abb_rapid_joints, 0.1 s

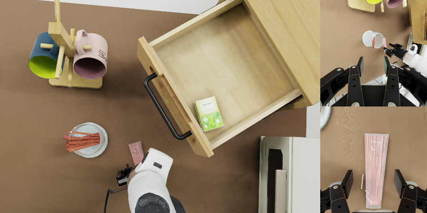R joints 5 4 18 -142 -7 157 10, 476 -167 34, 19 8 -98, 36 -93 0, 65. L joints 0 -3 -8 -109 -39 106 4, 549 192 312, 3 -61 -79, 5 -79 61, 44. Camera 553 -140 1010, 10 -8 -99, 5 -99 9
T_ROB_R: MoveAbsJ [4.8,4.3,18.3,-142.3,-6.7,157.1,9.7], vmax, fine, tool0;
T_ROB_R: g_MoveTo 65.0;
T_ROB_L: MoveAbsJ [0.2,-3.1,-8.2,-109.1,-39.2,105.7,3.9], vmax, fine, tool0;
T_ROB_L: g_MoveTo 43.7;

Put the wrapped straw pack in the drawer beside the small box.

T_ROB_R: MoveAbsJ [4.9,4.4,18.2,-142.5,-6.9,157.1,9.9], vmax, fine, tool0;
T_ROB_R: g_MoveTo 65.7;
T_ROB_L: MoveAbsJ [0.1,-3.1,-8.2,-109.3,-39.4,106.1,4.1], vmax, fine, tool0;
T_ROB_L: g_MoveTo 44.0;
